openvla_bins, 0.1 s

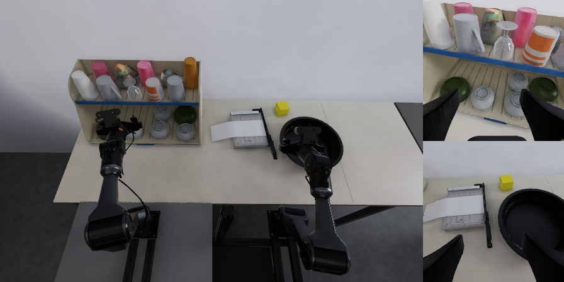R 336 4 866, 0 -31 95, 100 2 1, 80. L -361 -85 873, -21 -50 84, 98 -17 14, 81. Camera 1017, 2 -52 -86

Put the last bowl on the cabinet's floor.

128 128 128 128 128 128 206 128 128 129 128 128 128 204
